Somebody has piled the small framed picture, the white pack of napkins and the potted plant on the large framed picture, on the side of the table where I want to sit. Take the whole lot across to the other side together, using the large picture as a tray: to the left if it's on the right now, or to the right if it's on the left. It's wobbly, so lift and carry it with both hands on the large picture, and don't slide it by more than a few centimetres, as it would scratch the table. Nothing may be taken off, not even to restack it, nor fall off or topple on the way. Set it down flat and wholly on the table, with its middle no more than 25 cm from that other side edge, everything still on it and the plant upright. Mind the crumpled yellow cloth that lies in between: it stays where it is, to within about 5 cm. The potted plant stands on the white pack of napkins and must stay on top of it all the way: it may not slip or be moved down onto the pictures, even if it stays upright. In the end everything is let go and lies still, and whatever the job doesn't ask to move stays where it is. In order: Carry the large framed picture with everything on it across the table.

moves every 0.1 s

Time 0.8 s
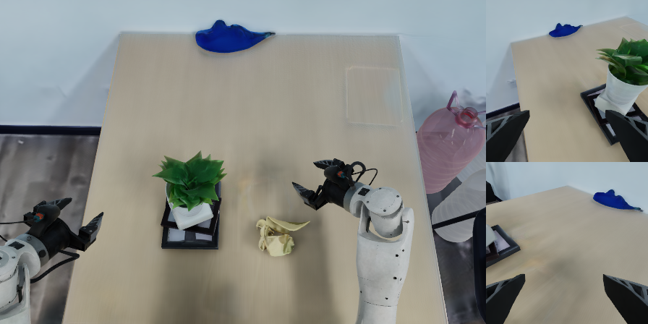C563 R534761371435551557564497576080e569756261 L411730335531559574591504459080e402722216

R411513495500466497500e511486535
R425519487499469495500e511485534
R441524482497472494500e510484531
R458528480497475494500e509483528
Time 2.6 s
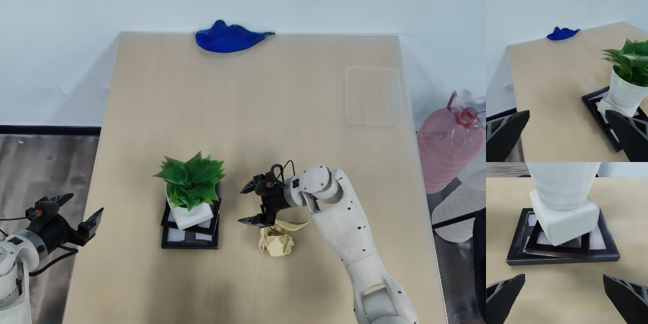C563 R497781356422563502503500600080e575745281 L409736341536555575590501456080e403725220

L498533526502505494500e502514522
L501540527502506494500e502515526
L506546528501508495500e503514529
L511551526500509497500e503513531
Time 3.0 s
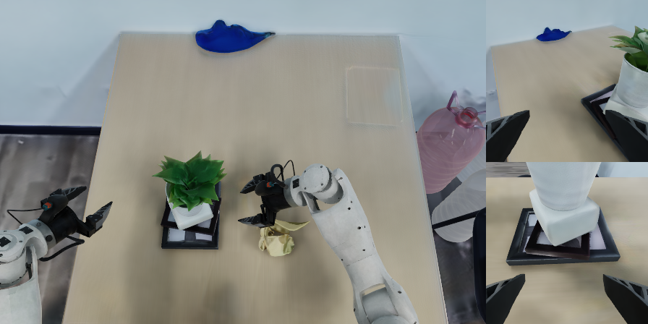C563 R497781356422563502503500600080e575745281 L409753352547550573585497447080e403731231

L515553523499510499500e503510532
L517554519499511500500e503508532
L517553515498512502500e503505533
L516550510497512503500e503503531
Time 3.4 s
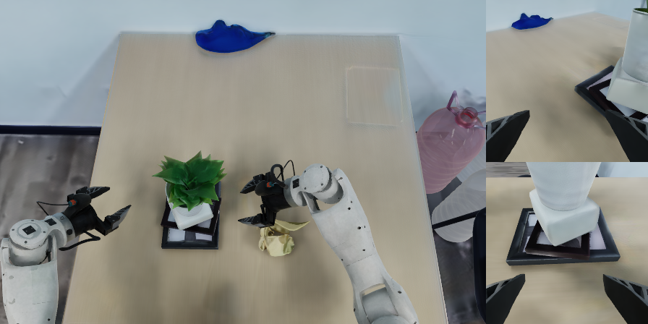C563 R497781356422563502503500600080e575745281 L416774359558552563575497434080e404734243

L514544506497512504500e503501528
L511538502498511505500e502499525
L508531500498509505500e502498520
L504523499498507504500e501498515
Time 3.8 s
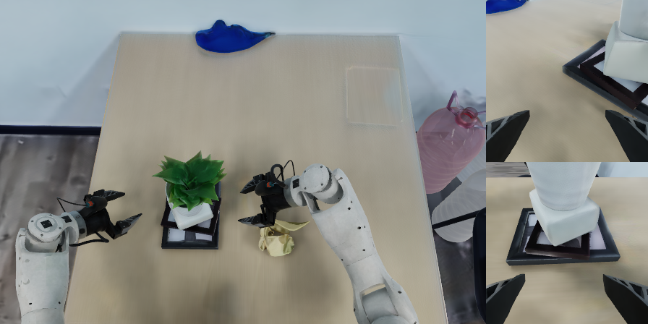C563 R497781356422563502503500600080e575745281 L420789359563557553564500424080e405734252

L502513499499504502500e501499510
L500505500e500499504
L500502499
hold
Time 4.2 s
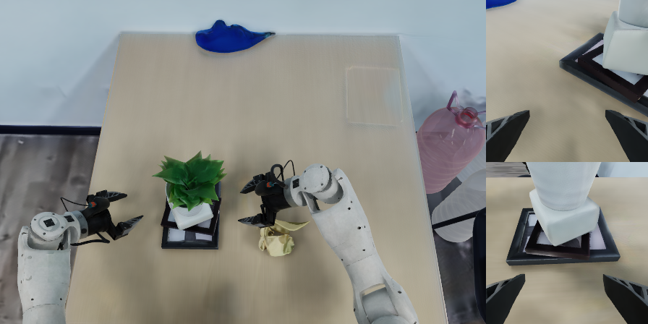C563 R497781356422563502503500600080e575745281 L420791359563558551563500422080e405734254

hold
hold
R496505501 L505503500499501500460
R493510502 L509506499499501500460
R492510502 L510506500500500500460
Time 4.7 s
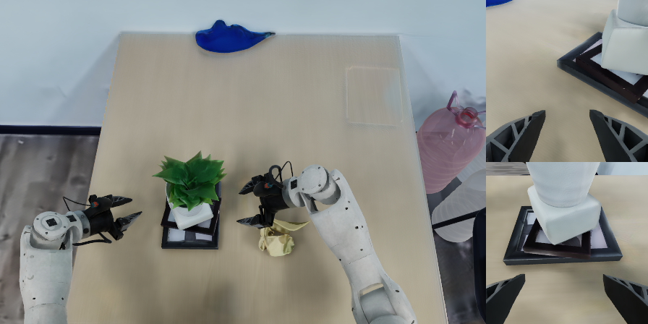C563 R496783356422563502503501600080e574745282 L422792359563559550562500422041e405734254

R492509502 L511506499500500500460
R491510502e499498504 L513507499500500500465
R492509501e500497504 L511506499500500500483
R494510502 L512507499
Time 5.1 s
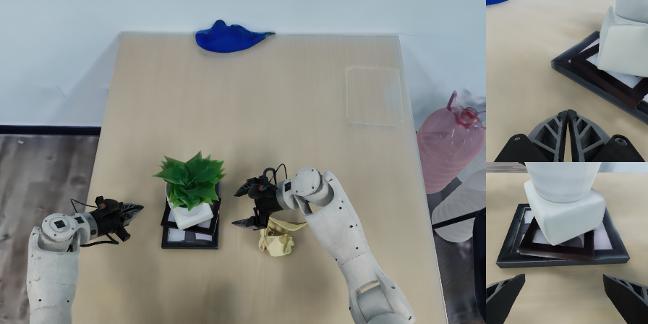C563 R493787356422563502503501600080e573745283 L426794359563559551563500422000e407735253

R493511503 L512507499
R491509501501499500500 L512506499
R491508502 L512506499
R491510503 L513506499
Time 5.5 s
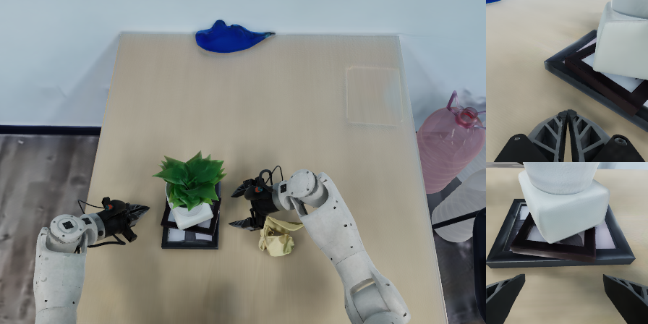C563 R490791357422563502502500600080e570745284 L430796360563559551563500422000e408737252

R491509502 L512506499
R491509501 L511505499500501500500
R490509502 L512505499
R491509501 L512504499
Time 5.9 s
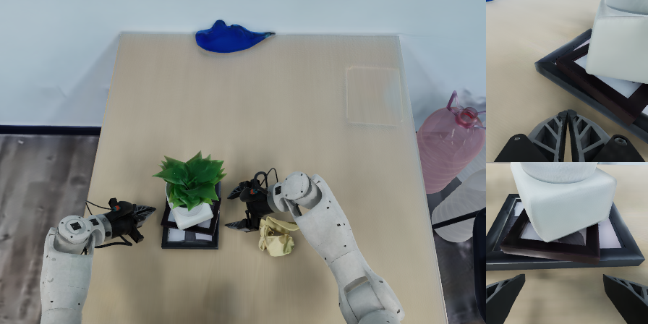C563 R487795357422563502502500600080e567745285 L434798359563559551562500422000e409738252

R491507502500499500500 L512504499
R491506502 L511503499
R490505502 L511503499
R491504501 L509502499499501500500
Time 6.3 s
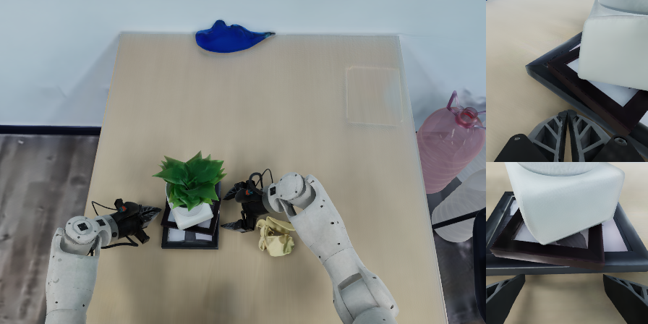C563 R484798358422563501501500600080e565744286 L438799359563559550562500422000e410739251

R492502501 L509502499
R492500501 L508500500
R494499501 L506500500
R496499500500499500500 L505500499
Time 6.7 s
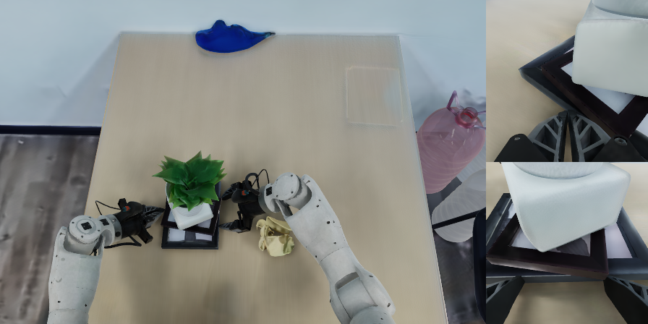C563 R482798358422563501501500600080e563744286 L440799359564559550562500421000e410739252

R496499500 L506500498500501499500
R495498500 L507500498
R495497499500499501500 L507500499
R496497499 L507500498500501499500
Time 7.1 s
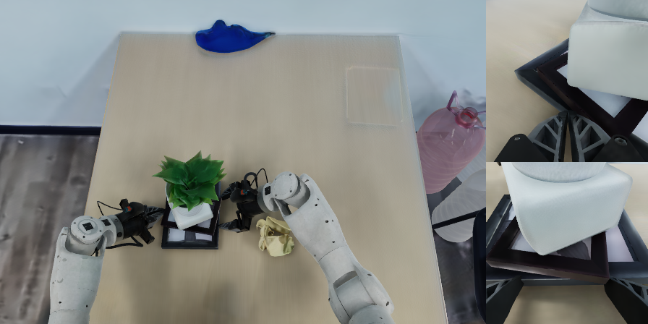C563 R481798358422563500500500600080e562743287 L441799359564559549561500421000e411740251

R494497499 L508500498
R493496498501500502500 L509499497500502498500
R492495498 L511499497500503498500
R492495498 L511499497500503498500
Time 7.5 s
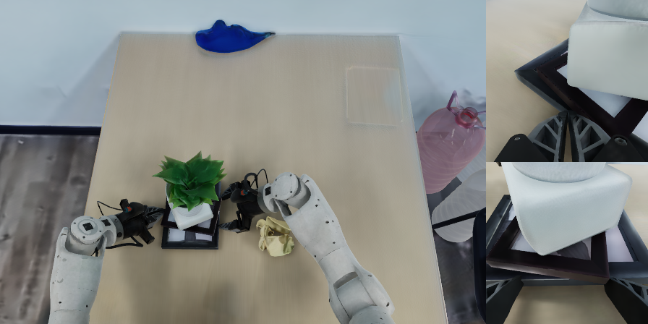C563 R481798358422563500500500600080e562744287 L441799359564558549561500421000e411740251

R491494498500499502500 L512499496500503498500
R489493498500498503500 L514499496500503497500
R488492498501498503500 L516498495500503497500
R487492497501499503500 L517498495499504497500
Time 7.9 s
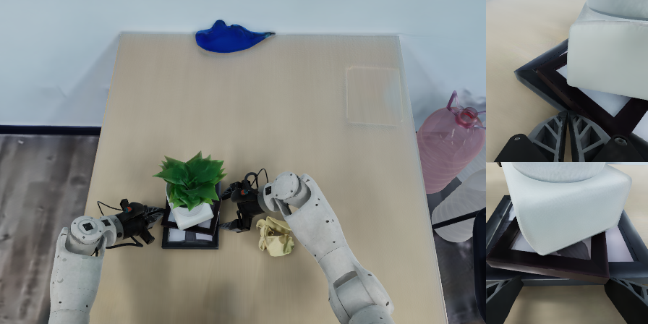C563 R481798358422562500500500600080e562743287 L441799359565558549561500420000e411740251

R486491497501499503500 L517498495499504497500
R487492497501498503500 L517498495500504497500
R487492497501498503500 L517498495500504497500
R487492497501499503500 L517498495500504497500
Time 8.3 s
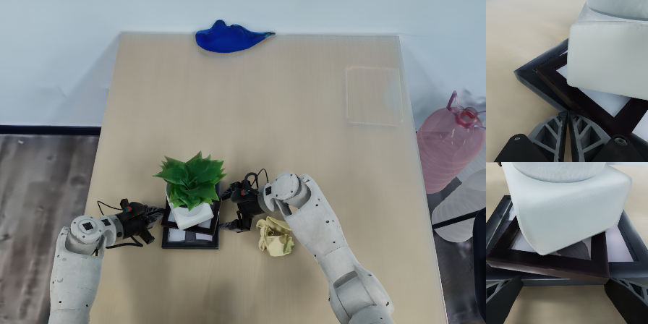C563 R481798358422562500500500600080e562744287 L441799359565558549560500420000e411740251

R487491497 L517498495500503497500
R487491497501499503500 L517498495500503497500
R487491497501498503500 L517498495500504497500
R486491497501498503500 L517498495500504497500
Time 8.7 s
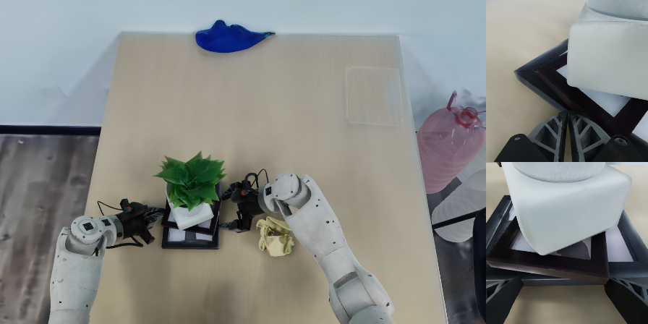C563 R481798358422562500500500600080e562744287 L441799359565558549561500420000e411740251

R486492497501498503500 L517498495499504497500
R484490497501498503500 L519497495500504496500
R482488497501498504500 L521496494500504496500
R483486496501498504500 L521494494500504496500
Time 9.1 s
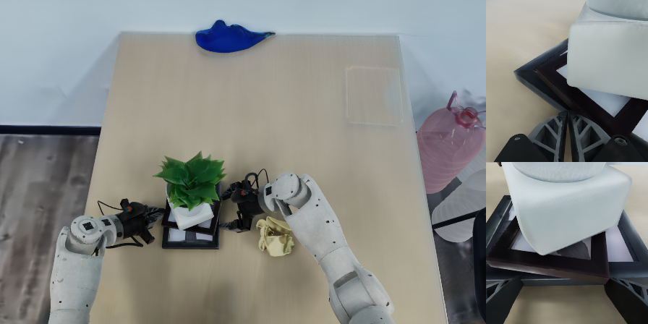C563 R481798358422562500500500600080e562744287 L441799359565558549560500420000e411740251

R483484496501498504500 L521491494500504496500
R483478496501498504500 L521486495500505496500
R482473497501498504500 L520480495501505496500
R482469497502498504500 L520476495501505496500
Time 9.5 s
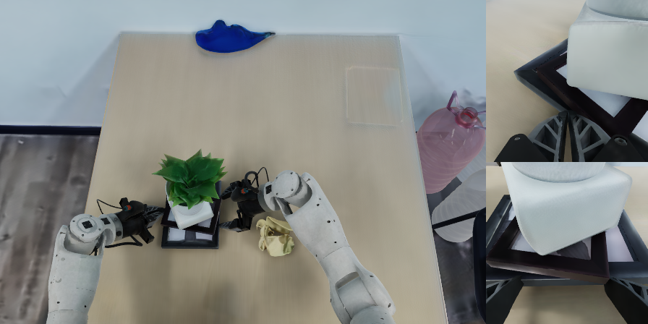C563 R482796357422563500500501600080e563744287 L442796358565559548560499420000e410739251

R483469497502498504500 L520476495501504495500
R483476497502497504500 L521482495501505495500
R483483497502497504500 L521490494500505496500
R483485497502498504500 L520492494500505496500
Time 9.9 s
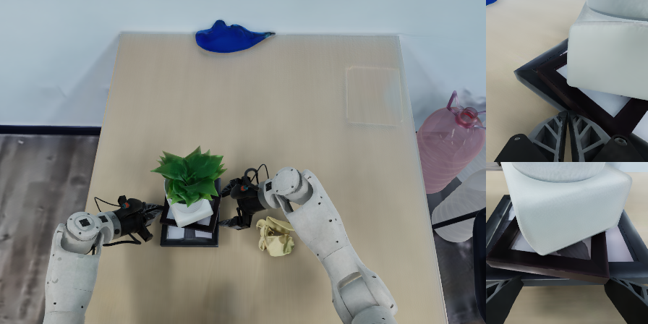C563 R481791357422563500500501600080e564743287 L442792358565559549561499420000e409738250

R483486497502498504500 L520492495501505496500
R483486497501498504500 L520492495501505496500
R483486497501498504500 L521493495501505496500
R483486497501498504500 L521493495501505496500
R483487496502498504500 L520493495501505496500
R483487496502498505500 L520493495500505496500
R485485496501498504500 L522491495500505496500
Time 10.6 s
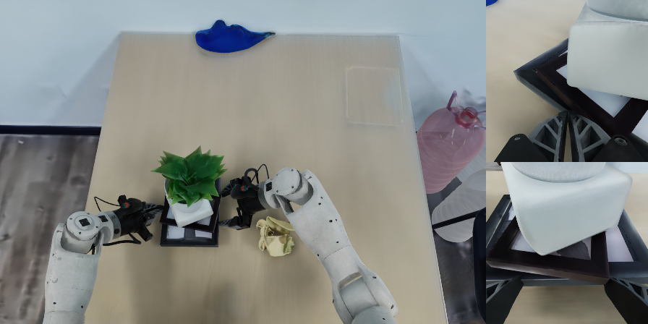C563 R482791358422563500500500600080e565744286 L442792359565559549560499420000e409738250

R487482496501498504500 L524489494500505496500
R491478495501498504500 L528485494501505496500
R494475495502499504500 L531481494501506495500
R498470494502499505500 L534475494501506495500
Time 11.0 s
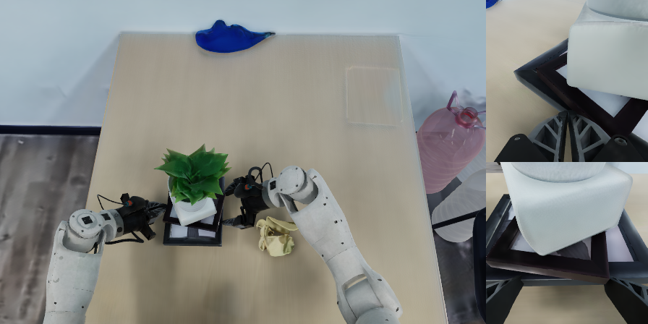C563 R485787357422563501501501600080e567744286 L445788359565559548560499420000e408738250

R501467494501500505500 L537472494500507496500
R503466494501500504500 L539470494501507496500
R504467494502499503500 L540470493501507495500
R505467493502499503500 L541471492500508495500
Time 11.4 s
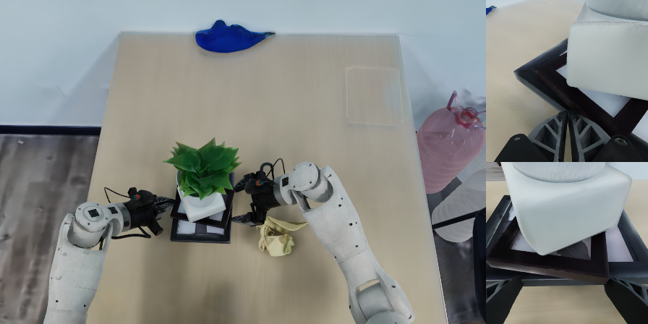C563 R492779356422563503504501600080e574744284 L452780359567559546558499418000e408737250

R505467493502500504500 L540470493500508496500
R507471492501500504500e520495497 L542472492500508496500
R509475492501500503500e522494497 L544476490500508495500
R508481493 L543482490501508495500
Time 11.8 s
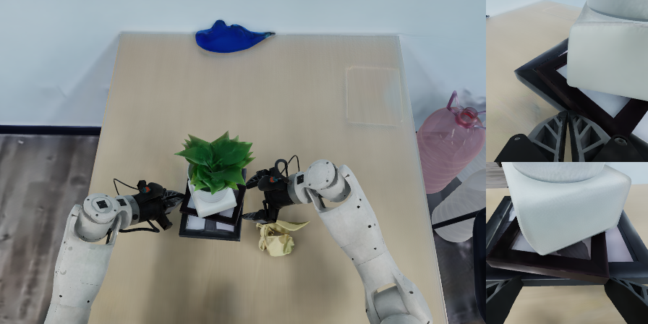C563 R500771356422563505507501600080e582742282 L460772360568559544555499416000e408737253

R505485494501499503500 L540486491501508495500
R502487493501499503500 L537489490500508496500
R500488493501499503500 L535490490500507496500
R500490493501499503500 L536492490500507496500
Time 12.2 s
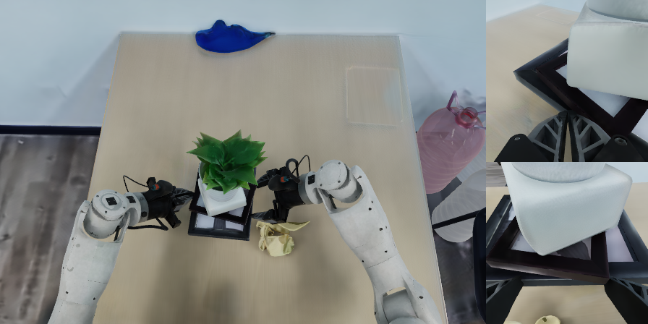C563 R506770355422563507509500600080e586742280 L466770360569558542553499415000e409738255

R501491493501499503500e512496496 L536494490500507496500
R501491493501499503500e513495496 L537493489500507496500
R501491494501499503500 L537493489499507496500
R501490495501499503500 L536493489500507496500
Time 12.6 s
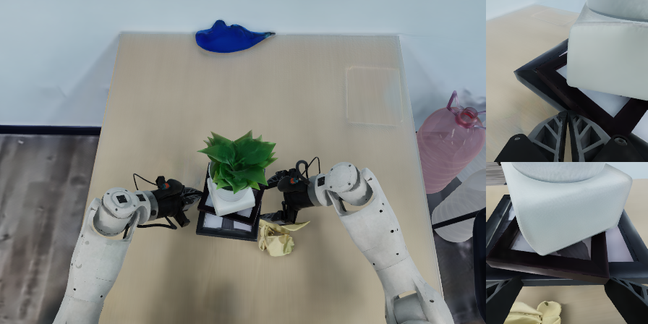C563 R511770355423563508511501599080e591740278 L471770360570559541551499414000e411739257

R501491494502499503500 L536493489500508495500
R501491494502499503500 L537493488499508495500
R500491494501499504500 L536494488499507496500
R500491494501499504500e509496495 L536494488499507496500
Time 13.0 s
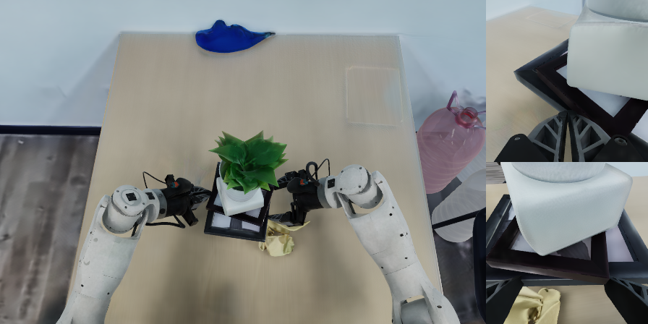C563 R517770354423562510514501599080e595740275 L478770361571559539549499413000e413740259

R501491494501499503500e511495495 L536494488500507496500
R502491494502499502500 L537493487500508495500
R500491495502499503500 L536493487499508496500
R500491495502499503500 L535493488499507496500
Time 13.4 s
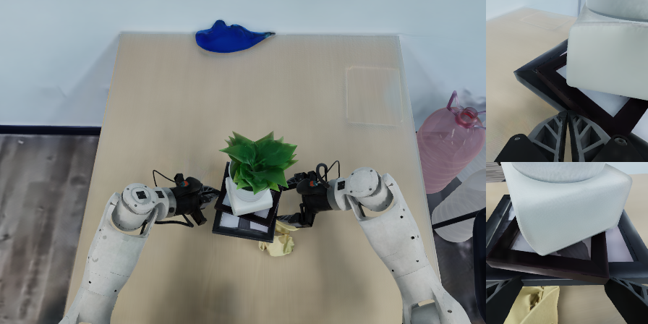C563 R523770354423563512516501599080e599738273 L483770361572558538547499412000e415741262

R500491495502499503500 L536494488499507496500
R501491495501499503500 L537494487499507496500
R500491495501499504500 L535494487499507495500
R500491495502499504500 L535494486499508495500
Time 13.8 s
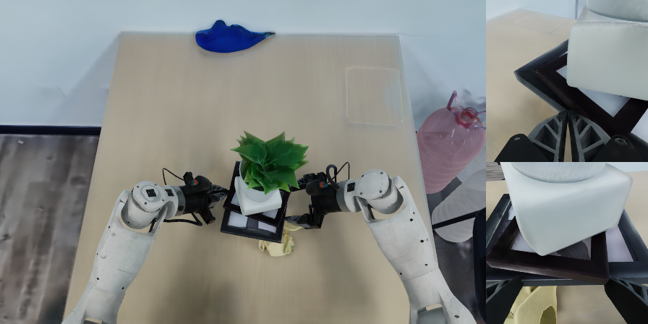C563 R529770353423563514518501598080e602737270 L489770361573558536545499411000e418742264

R500491495502499503500 L536495486499508496500
R500491495501499503500e509494495 L536495486499507496500
R499491495501499503500e508494496 L535494486499507496500
R500491496502499503500 L536494486499508496500
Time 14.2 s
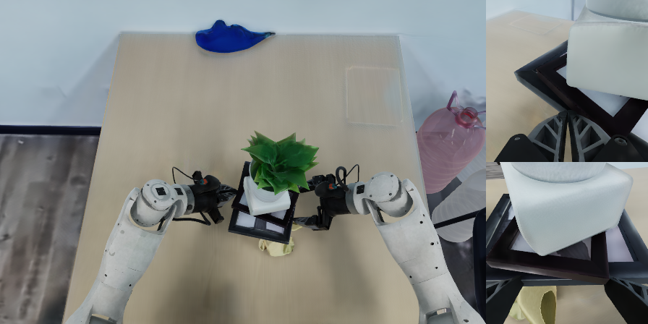C563 R533770353424563515520501598080e605735268 L494770362573558535543499410000e420743266

R500490496502499504500 L536494486499508496500
R500491496502499504500 L536495485498507496500
R499491496502499503500 L535495485498507496500
R499491496502499503500 L535494485499508496500
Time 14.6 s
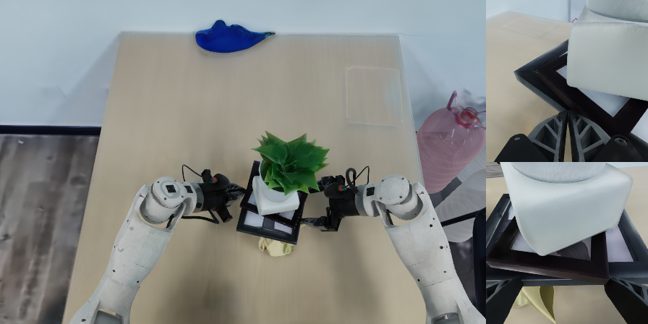C563 R540770352424563517523501597080e608734265 L501770362574558533541499409000e423744269

R500490496502499503500 L536494485499508496500
R501491496502499504500 L536494485499507496500
R499491496502499504500 L535494484498507496500
R499492496501499504500 L534495484498507496500
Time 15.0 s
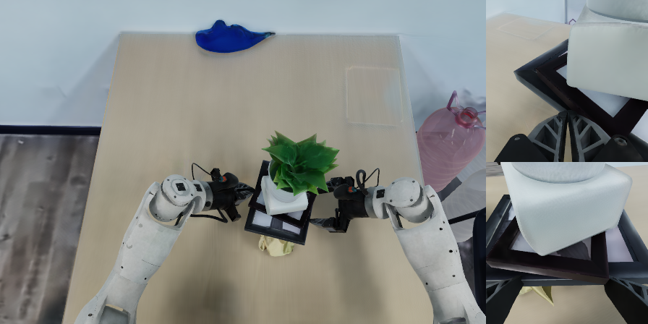C563 R544770352424562519524500597080e610733263 L506770362575558532539499408000e426744271

R500492496501499503500e506494496 L535494484499508496500
R501492497501499503500e507494496 L536494484499508496500
R500492497502499503500 L535494484499508496500
R500492497502500504500 L535493484499507496500
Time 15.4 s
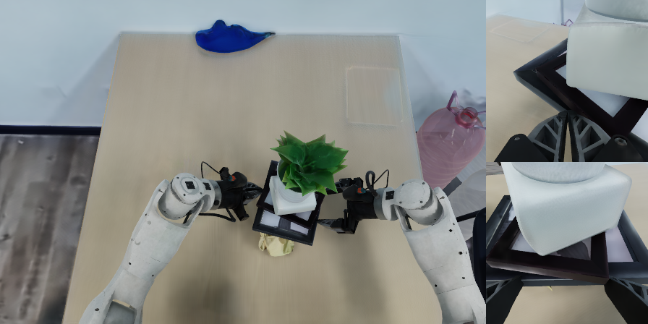C563 R550770351425563521526500596080e613730261 L512770363575558530537499407000e429745274

R501492497501500504500 L536493484498507496500
R501492497501499503500 L536493484498508496500
R500492498502499503500 L535493484499508496500
R500492497502499503500 L535493483499508496500
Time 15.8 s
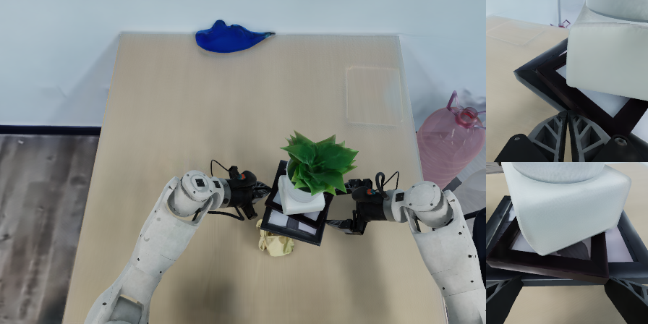C563 R556769351425563522528500596080e615729259 L518770363576559528535499406000e432745277

R500493497501500504500 L536493483499508496500
R501493498501500504500 L536492484499508496500
R500493498501499504500 L535492483499507496500
R500492498502499503500 L535492483499507496500
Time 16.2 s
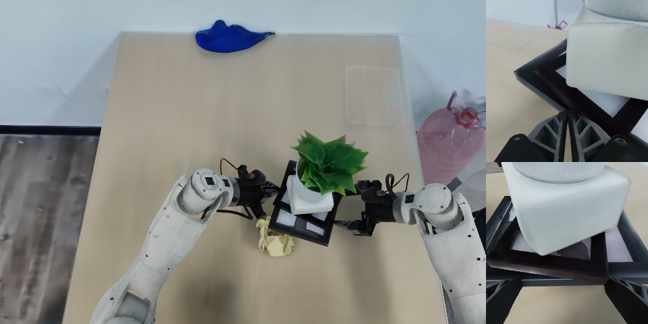C563 R561769350426563524530500595080e616727257 L523770363577559527533499406000e436745279

R501492498502500503500e505494496 L536492483499508496500
R501493498502500503500 L536492483499508496500
R500493498501499503500 L535492482499508496500
R500493498501499504500 L535492482499508495500
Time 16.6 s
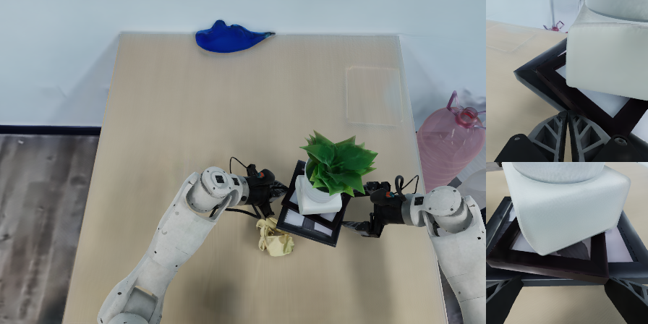C563 R566769350426563525532500595080e618725255 L528770364577559525531499405000e439745281

R501492499502500504500 L536491483499508495500
R501493499502500503500 L536491483499508496500
R500493499502500503500 L535490482499508496500
R500493499502500504500 L535490482499507496500
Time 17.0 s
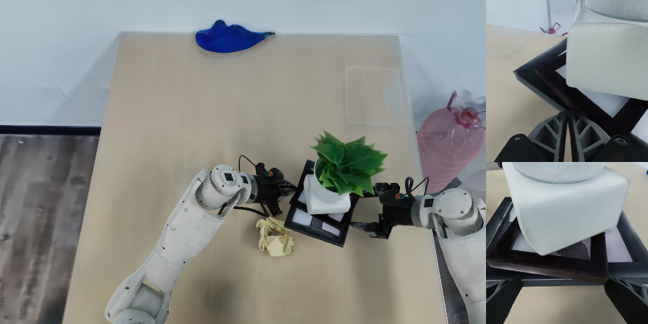C563 R572769349427562527535500594080e619723254 L535770364578558523529499404000e443744284

R501493499502500504500 L536491482499507496500
R502494499502500503500 L536492482499508496500
R500493500502499503500e504494499 L534491482499508496500
R500494500502499503500e503494499 L534491481499508496500
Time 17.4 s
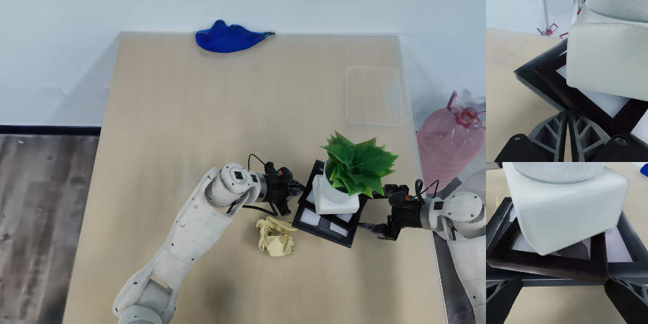C563 R577770349427562529537500593080e621721252 L540771364578558522528499404000e446744285

R501494500502500503500 L535492482499508496500
R502494500502500504500 L536492482499508496500
R500494500502500504500 L534492482499507496500
R500495501502500503500 L533493482499507496500
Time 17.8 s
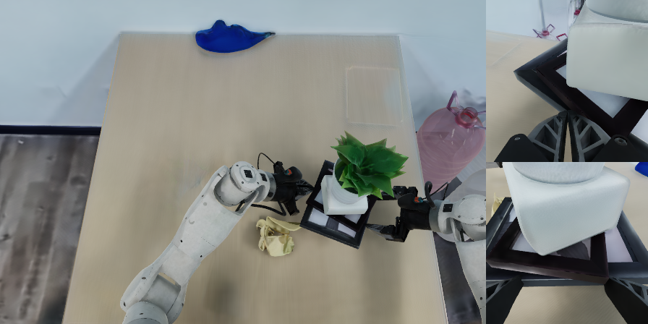C563 R583770348428562530539500592080e622720251 L546771365579558520525499403000e451743288

R500497501502500503500 L534494482499508496500
R501498501502500503500 L535495482499508496500
R499497502502500504500 L533494482499507496500
R498498502502500504500 L532496482500507496500
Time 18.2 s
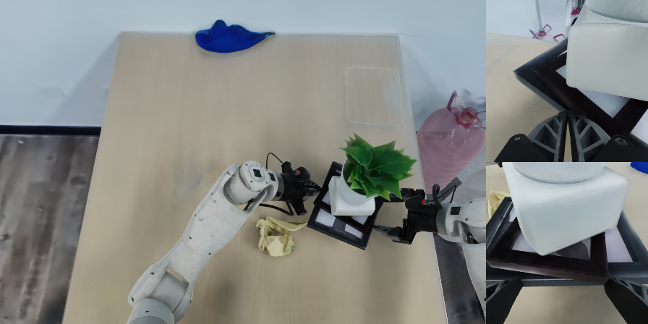C563 R587772348429562531540500592080e622719251 L551773365579558518523498403000e455742289

R498500503502500503500e500499502 L532497482500507496500
R498501503502500503500e500499502 L532498482499507497500
R498499503503499503500 L532496482499507496500
R497499504503499504500 L530497483499507496500
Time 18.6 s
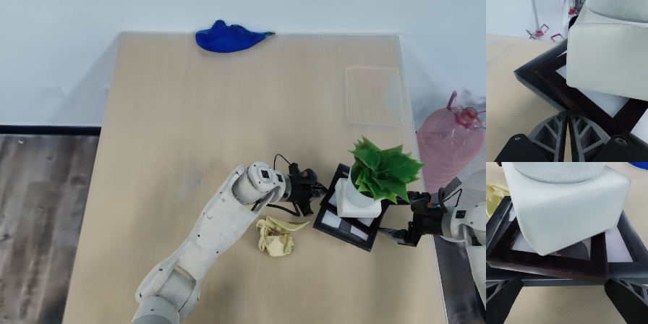C563 R593776347429563533542500591080e622719251 L557777365580558516521499402000e459741290

R495502504503500504500 L529500483499506496500
R494504505503500504500 L528502484500506496500
R493504505503499503500 L527501483499506497500
R492505505503499503500 L526501483499506497500
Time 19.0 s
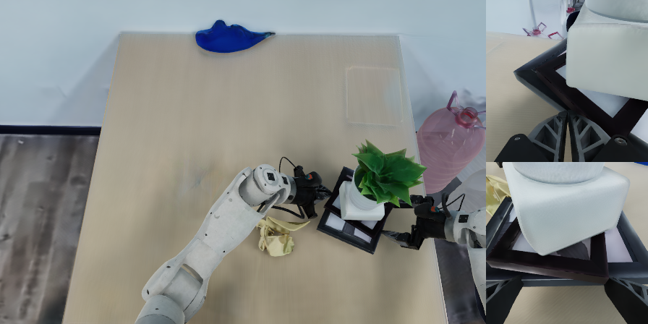C563 R596780347430562534543500590080e621720252 L560781365580558515520499402000e463741291

R491504507503499504500 L525501485500505496500
R490507506503499504500 L525503484499505496500
R489505506503499503500e497504506 L524502484499505496500
R488504507503499503500e497503506 L522502485500505496500
